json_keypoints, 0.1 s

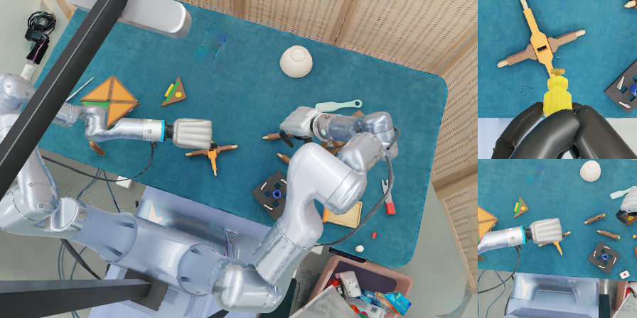R 361 -229 284, -55 -8 -83, 41 84 -35, 33, tips -22 89 120, -41 115 146, -39 76 93, -50 75 74, -64 75 60. L 330 26 163, 0 -21 -98, 19 -96 21, 26, tips 11 95 120, 34 113 148, 30 72 85, 43 79 70, 57 75 56. Camera 7 -193 1224, 28 10 -95, 34 -94 0
{"right": {"points": [426.7, -219.8, 384.1, 350.3, -251.8, 293.2, 372.1, -206.7, 274.7], "thumb": [-21.9, 89.0, 119.6], "index": [-41.3, 115.2, 145.9], "middle": [-39.0, 75.8, 92.5], "ring": [-50.4, 75.3, 73.7], "little": [-64.1, 74.9, 59.6]}, "left": {"points": [330.2, 51.0, 280.0, 333.9, 3.7, 167.4, 325.4, 47.7, 157.9], "thumb": [10.8, 94.5, 119.9], "index": [33.8, 113.4, 148.0], "middle": [29.7, 71.6, 85.2], "ring": [42.6, 78.5, 69.8], "little": [56.5, 74.9, 56.3]}}

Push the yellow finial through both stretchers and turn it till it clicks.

{"right": {"points": [431.5, -250.3, 387.3, 353.4, -283.2, 297.4, 379.0, -234.7, 276.6], "thumb": [-21.6, 89.4, 118.7], "index": [-41.3, 115.0, 145.8]}, "left": {"points": [341.3, 49.9, 275.2, 336.9, 15.9, 159.8, 332.3, 35.0, 156.1], "thumb": [10.9, 94.5, 120.1], "index": [33.8, 113.3, 148.0]}}
